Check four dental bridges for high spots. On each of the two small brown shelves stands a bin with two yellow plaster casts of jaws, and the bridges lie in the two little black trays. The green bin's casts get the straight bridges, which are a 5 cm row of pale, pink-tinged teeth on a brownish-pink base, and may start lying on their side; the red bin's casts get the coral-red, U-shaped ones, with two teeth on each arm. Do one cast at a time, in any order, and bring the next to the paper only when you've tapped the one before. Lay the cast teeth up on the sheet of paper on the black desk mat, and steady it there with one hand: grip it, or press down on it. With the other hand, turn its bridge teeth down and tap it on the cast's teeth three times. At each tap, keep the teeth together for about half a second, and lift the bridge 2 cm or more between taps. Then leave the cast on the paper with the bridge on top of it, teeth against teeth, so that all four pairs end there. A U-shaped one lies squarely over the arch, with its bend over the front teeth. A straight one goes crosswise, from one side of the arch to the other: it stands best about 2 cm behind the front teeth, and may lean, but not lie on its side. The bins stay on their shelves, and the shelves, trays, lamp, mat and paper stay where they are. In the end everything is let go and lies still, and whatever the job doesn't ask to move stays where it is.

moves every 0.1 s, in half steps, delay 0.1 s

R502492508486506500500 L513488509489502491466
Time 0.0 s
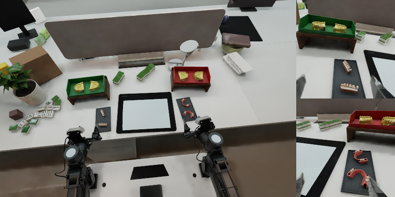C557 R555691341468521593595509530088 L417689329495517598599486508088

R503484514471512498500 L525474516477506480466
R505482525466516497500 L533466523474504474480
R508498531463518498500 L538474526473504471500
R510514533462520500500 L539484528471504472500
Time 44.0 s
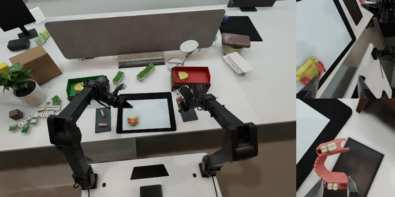C557 R547700371470582548580494560033 L472682355580560494554425462052

R445462493537478516500 L527480510457476494500
R443462492537478516500 L527480510458476492500
R442464494537478516500 L526480512458476492500
R441462496539478518500 L526478512458476495500
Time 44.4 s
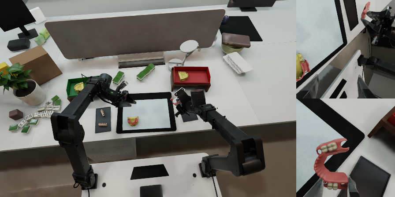C557 R539695368458569558574489567033 L476679357582557492556418487052

R439464495539478518500 L529478511458478495500
R439462495539478518500 L529480511458478495500
R440462493540478516500 L529480511457476494500
R440462493541478517500 L529480511457476494500
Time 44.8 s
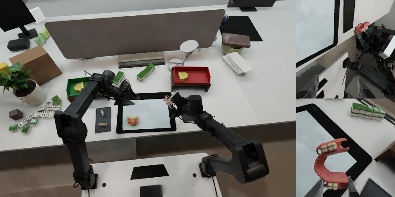C557 R529691366444551565566481573033 L481675359584554491554418516052

R439462495540478519500 L530480512459476493500
R441464496539480518500 L529482514461478494500
R461472499527486513500 L520488510474486496500
R467474500524488511500 L516492508477488495500
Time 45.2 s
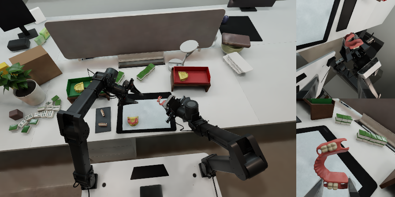C557 R517687364431530566559470575033 L486671361586550490549424544052

R468478498525488509500 L519492507477488495500
R467480496523488508500 L521492508480488494500
R473480497519490507500 L516494508484490495500
R478484500516492508500 L513496506486492496500
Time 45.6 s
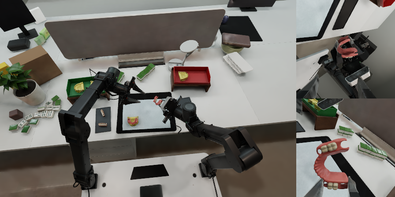C557 R513685364426520565556465575033 L489670362587548491545429555052

R480488502515492507500 L512496503486494496500
R483488501516492505500 L513498501486494496500
R481488500516492505500 L512498503489494495500
R481488500516494505500 L512500503489494495500
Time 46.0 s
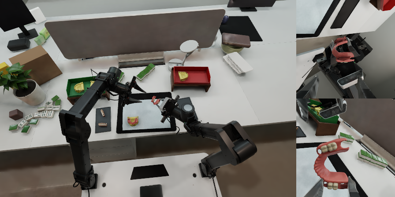C557 R510684365423514563555462575033 L491670362588547491542434563052

R485488502513494506500 L511496502490494496500
R492486502510496504500 L506494502495498497500
R496488500508498503500 L504494500
R497490498506498502500 L502494501
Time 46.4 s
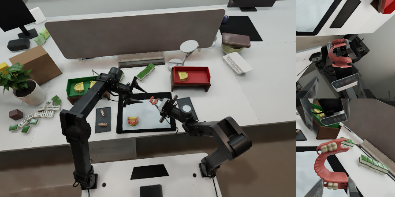C557 R508684365422509561553460574033 L492670363588546491540437567052

R498490499 L502496501
R498494499 L503496499
R498494499 L503496499
R498494499 L502496501
R498494499 L502496501
R497494498 L502496501
R497494498
R498494499
R498494499
R498494499
R498494499
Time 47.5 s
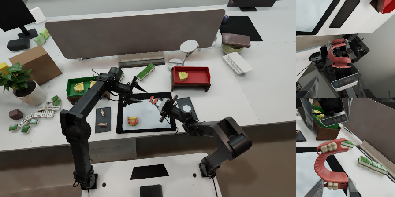C557 R508683365421508561553459574033 L492670363588546491539437567052

hold
hold
hold
hold
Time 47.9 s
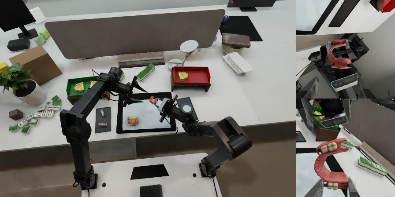C557 R507683365421508561553459574033 L492670363589545491539437567052

hold
L515508498
L527514498497504501500
L524512499
L518510497
L515508498
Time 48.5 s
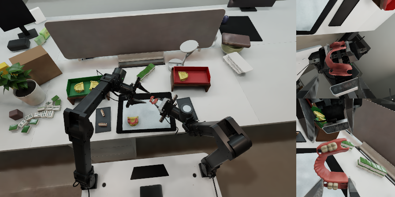C557 R507683365421508561553459574033 L496672362589545489540437566052

L517510499
L514508500
L511508502
L511510502
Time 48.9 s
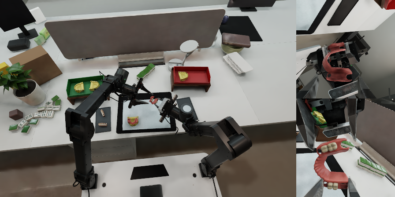C557 R507683365421508561553459574033 L499672362589544488540437567052

L512512500
L511512502
L505508503501498503495
L501508503501498503495
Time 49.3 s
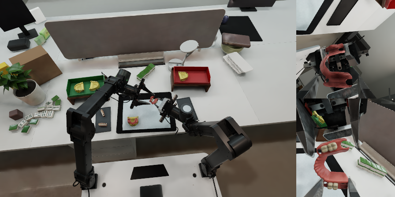C557 R507683365421508561553459574033 L502673361589544488540437567052

L498508503500498504492
L498508503500498504492
L499506502500498504492
L497504501501498503492
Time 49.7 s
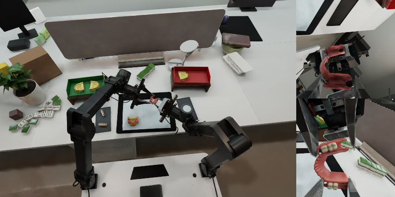C557 R507683365421508561553459574033 L502674362589544488540437567041

L497506501501498503492
L497506501501498503492
L499504502501498503495
L499504502501498503495
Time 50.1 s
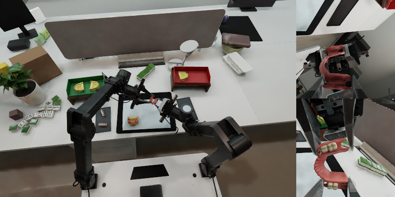C557 R507683365421508561553458574033 L502674362589544488540437567037

L497502501501498503506
L497502501
L499504502
L497504501
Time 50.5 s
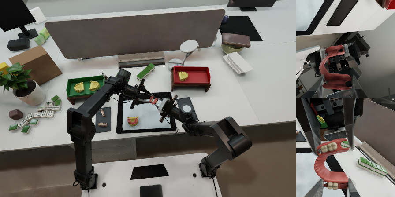C557 R507683365421508561553458574033 L502674362589544488540437567037

L497502501
hold
L499504502
L499502502
L497502501
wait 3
L497502501
L499504502
L499504502
L499504502
L499504502501500503514
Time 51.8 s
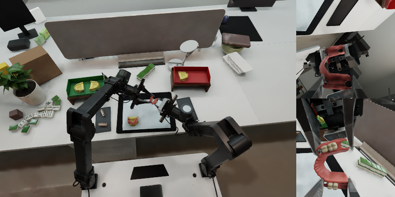C557 R507683365421508561553458574033 L502674362589544488540437567037

L499504502501500503512
L499504502501500503506
R500508500
R500508500
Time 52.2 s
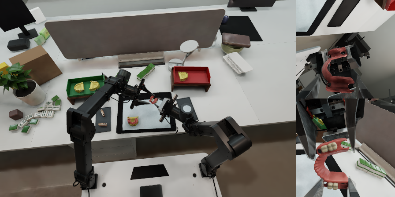C557 R507682365421506561553458573033 L501674362589545488540438567048

R500508500
R502508501
R500506500
R500506500 L498502503
R501506498 L497502505
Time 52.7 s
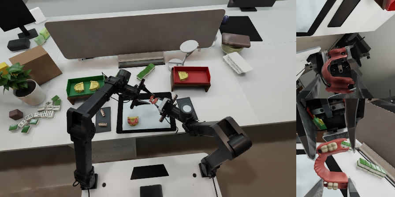C557 R507682365421506561553458573033 L501674362588545488541438567048

R501506498 L496500502
R501506498
R500506500 L497500501498500499495
R500506500 L499500502498500499495
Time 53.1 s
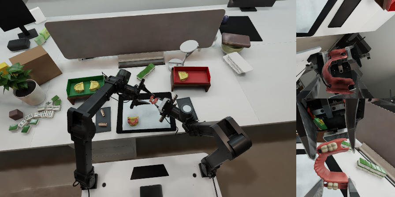C557 R507682365421507561553458574033 L501675362588545488541438567047

R501506498 L499498502500500500492
R501506498 L500498500500500500492
R500506500 L498500499498500499492
R502504501 L498502499498500499492
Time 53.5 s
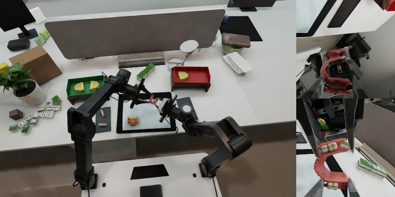C557 R507682364421507560553458574033 L501674362588545488541437566038

L498500499498500499492
L498500499498500499495
R502504501 L498500499498500499495
R502504501 L498500499498500499506
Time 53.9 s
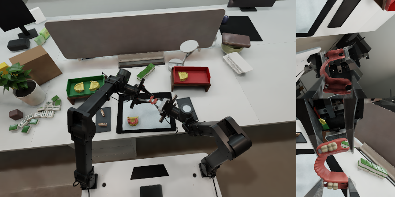C557 R507682364421507560553458574033 L501674362588545488541437566036

hold
hold
hold
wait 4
R502502501498502499519
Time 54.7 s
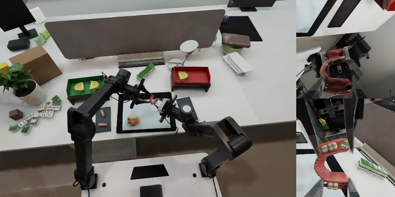C557 R507683364420507560552458574033 L501674362588545488541438567036

R502502501498502499519
R500500500500500500511
R498496496
R496496495
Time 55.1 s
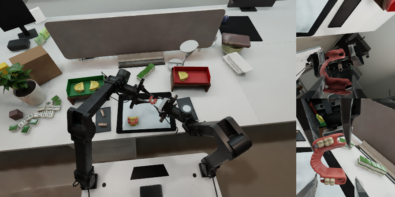C557 R508683365422508562554459574051 L501674362588545488541438567036

R496496495
R496496495
R522492488
R546490480
R560488495494504501500 L496498500510504499500
R563490512487510501500 L487496499517510499500
R546496513486510500500 L487496499517510499500
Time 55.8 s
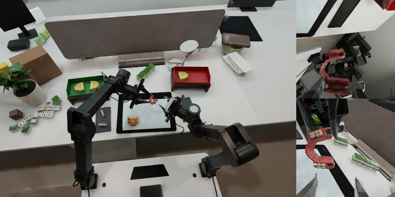C557 R518681365424508565557459572051 L501674362588545488542436564036

R540496523482514503525 L487498499521512497500
R544494535477520502525 L488502497525516497500
R537494531482518503513 L490502496523514498500
R537498535481518504500 L490504496524514499500
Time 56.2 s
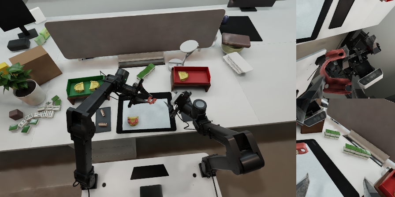C557 R527679370432514572565466568075 L498674362588545487545427551036

R542496546476522504500 L490504494528516497500
R535496539482520503500 L490504496523512498500
R534502540479520503500 L492504495524514499500
R537502550476522504500 L490502494530516498500
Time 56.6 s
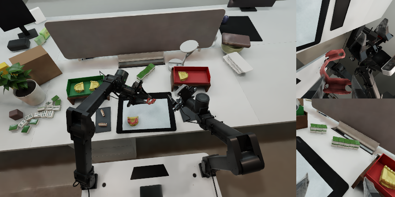C557 R534678379442522578574475562075 L497675361588546486548420536036

R532498542481520504500 L492502495524514499500
R532502542481520504500 L492504495524514499500
R536502551478524505500 L490504494530516498500
R530502543483520504500 L490504496524512499500
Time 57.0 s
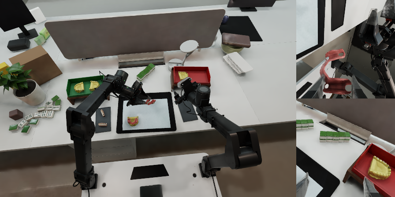C557 R541677388453530583583483554075 L496676360587546484548414518036

R528504542481520504500 L492504495526514500500
R532504554478524505500 L492504495530516498500
R529502544481520504500 L492506495524512499500
R527510543481520504500 L492506495526514500500
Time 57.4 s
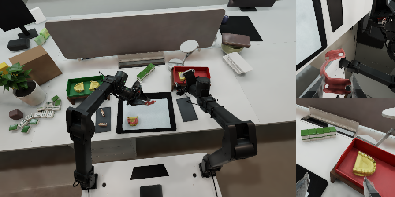C557 R547677398464539585590490543075 L496678358587546483547412501036

R529512552478524505500 L492504497532516499500
R524508544483522504500 L492504497526512500500
R520512536483518504500 L492506497523512501500
R515514536485516505500 L494506498523510501500
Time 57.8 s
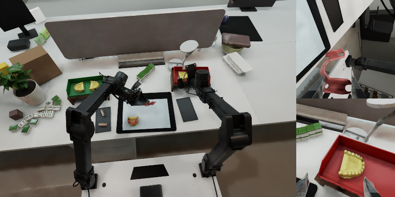C557 R552678408475548584595495531075 L495679358587547482544412484036

R516514531486516503500 L492506497522510502500
R513512525489514502500 L494504498519508503500
R508506517492510502500 L496500500513506501500
R504508512493506503500 L494502498513506501500
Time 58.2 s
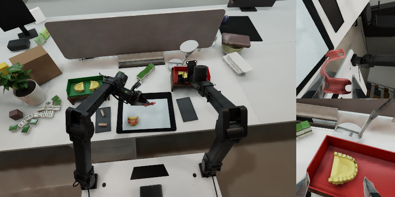C557 R555681414482554582597498522075 L495680357586548483542414472036

R501508510493506503500 L495502497514506500500
R501510510494506501500 L495504497515508502500
R500510512494506501500 L496502500516508501500
R498510511496506502500 L496502500516506501500
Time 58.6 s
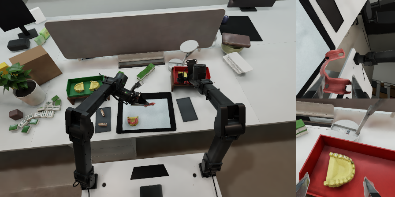C557 R556683416486558581598499518075 L494680357586548482540416463036

R498508511496506502500 L497504498513506501500
R497502505496504502500 L497502501511504502500
R496500502 L497500501508502503500
R496498500
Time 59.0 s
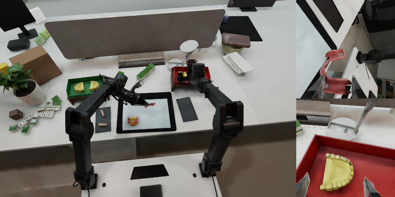C557 R557685418487559580599500516075 L494681356586549482538418458036

R496498500
R496498500
R496498500
R494496501
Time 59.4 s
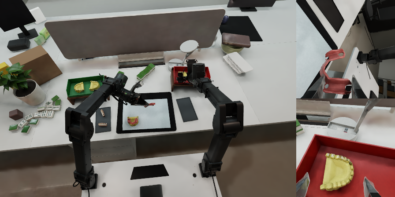C557 R557685418487559580599500516075 L494681357585549483539418457036

R494496501
R496498500
R496498500
R496498500
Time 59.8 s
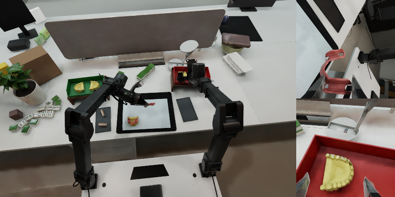C557 R557685418487559580599501516075 L494681357585550483539419456036

R494498498
R494498498
R496498500
R496498500
R496498500
R496498500
R494498498
R495516508
R495532518
R496542526
R494540527
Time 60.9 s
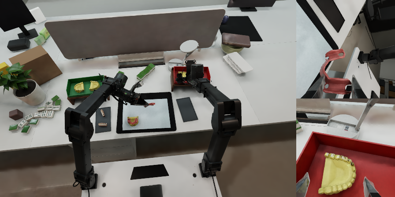C557 R556690419487560579599501516075 L494681357585550483539419456036

R494528525
R494518520
R497504512503502499495
R497496508503502499495
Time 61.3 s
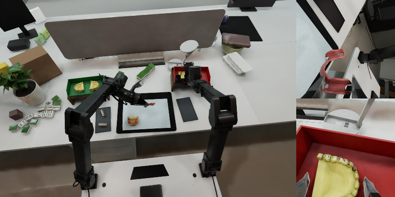C557 R556696423487561579599501515074 L494681357585550483539419456036

R498494503503500499490
R499496502502500501490
R499496502502500501490
R496498502502500501490
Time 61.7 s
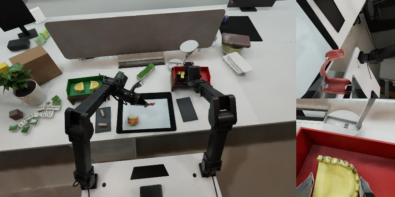C557 R555696423488560579599500515062 L494681357585550483539419456036

R496498502502500501490
R499498502502500501490
R499496502502500501495
R497496501503500499495
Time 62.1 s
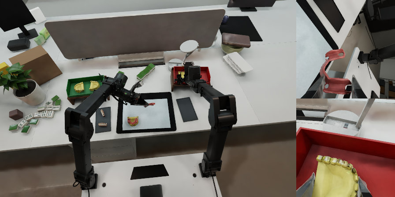C557 R555696423488560579599500515058 L494681357585550483539419456036

R493472488503500499495
R489446476502500501505
R478436457502484501500
R470444447503470499500
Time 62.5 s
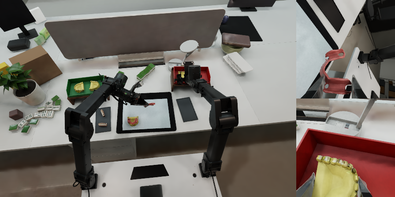C557 R554691420487560579599500516058 L494681357585550483539419456036

R472472458500474500500
R471486453500472500500
R464488441501466498500
R468484453503470499500
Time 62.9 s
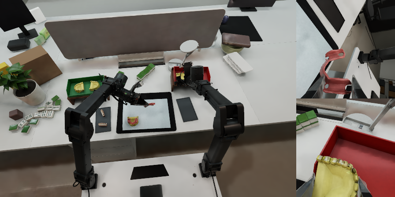C557 R549686411475561575595501531058 L494681357585550483539419456036

R465486451504468500500
R459496441503462499500
R465494451502468501500
R463498450503468502500
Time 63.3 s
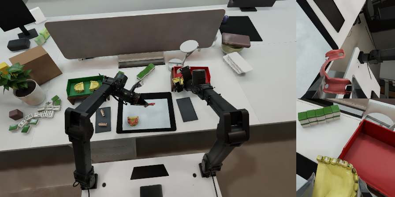C557 R544685401461561569587500549058 L494681357585550483539419456036

R458502440503462499500
R463500450504468500500
R461502449503466502500 L506510499511508498500
R458508440503462502500 L510518495524514496500
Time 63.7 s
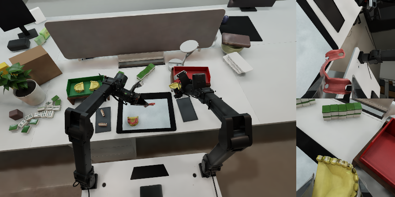C557 R538687392449561561577500564058 L494681357585550483539419455036

R463504450502468501500 L512518496521512497500
R462506447502468501500 L513518499525514497500
R460512439503462502500 L513520499531516496500
R467512448501468503500 L510518499525512497500
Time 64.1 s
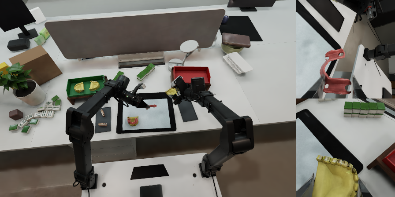C557 R532689382439561550563499578058 L496685355584551482533426441036

R462514447501466503500 L512516500527514496500
R458516440502462504500 L513520499530516493500
R465514447501468503500 L510518499525514495500
R465516447501468503500 L512516500527514496500
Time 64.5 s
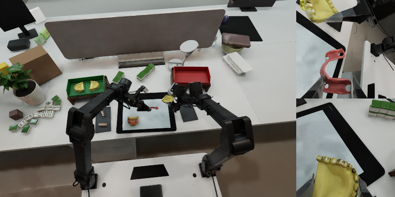C557 R526693373430561537547500588058 L498689354584551483524435428036

R462520440502462504500 L514520500531516496500
R468518446500468504500 L513518499525514497500
R467524448500466504500 L513518499527514496500
R463532443500462504500 L513522499529516495500
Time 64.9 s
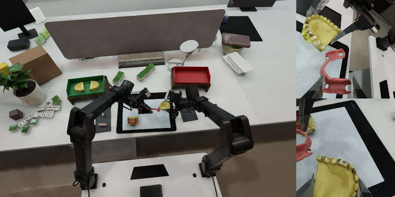C557 R521697364425561524530499596058 L500692353584552483516447416036

R468528449498468503500 L511518502524512496500
R468530446498466506500 L514518504527514496500
R470536450498464506500 L514524500529516495500
R478532457498470506500 L513522499524512496500
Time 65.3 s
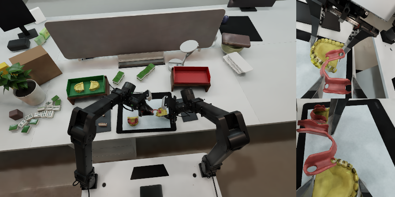C557 R516704357422562509511499599058 L502695353584552484506461408036

R483528468498478506500 L512522500524512496500
R485526476498484506500 L512522500525514497500
R488528478498486506500 L512522500525514497500
R489518484498490506500 L514524500524514496500
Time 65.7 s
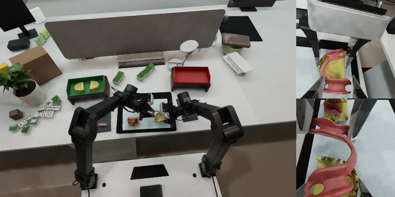C557 R514712352421562500499499600058 L504699352583553485497476403036

R491510487498494506500 L513526501524512496500
R492506490498496506500 L512522500521512497500
R494504491498496506500 L509516501515510498500
R495502490497496505500 L508516503515508498500
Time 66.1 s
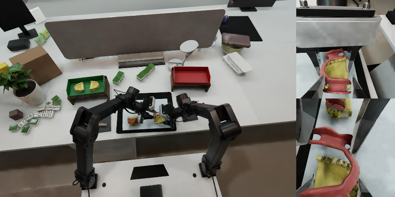C557 R513715352421562499497498600058 L507702351583553485489490401036

R495500490497496505500 L509520501515508498500
R495500490496496507500 L512520500515508498500
R495500490497496505500 L509518501513508499500
R495500490497498505500 L505512503507504500500
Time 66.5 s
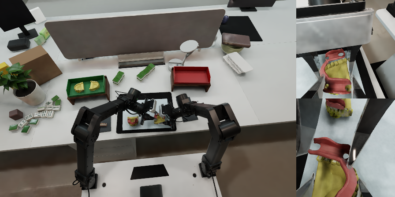C557 R513715352421561498497498600058 L508704351583553486483499401036

R496500491 L501508503
R498500492 L501506503
R499500490 L501506503
R498500489 L501506503
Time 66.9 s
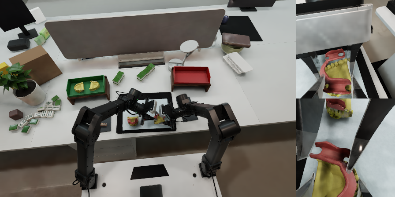C557 R513715352420560499496498600058 L509705351583554486482501402036

R498500489 L501506503
R498500489 L501506503
R499500490 L502502501
R499500490 L500500500
R498500489
